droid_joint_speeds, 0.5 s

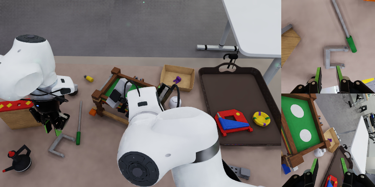R joints 47 -21 7 -143 -72 130 45, 420 -89 222, 84 -14 -53, 41 -48 78, 52. L joints -45 -12 23 -139 4 114 -6, 373 265 76, -23 8 -97, -29 -96 -1, 36. Camera 12 -52 743, 63 2 -78, 3 -100 0

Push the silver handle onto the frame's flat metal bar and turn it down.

[0.00, 0.00, 0.00, 0.00, 0.00, 0.00, 0.00, 0.41, -0.01, 0.05, 0.01, -0.04, -0.01, 0.06, 0.09, 0.59]
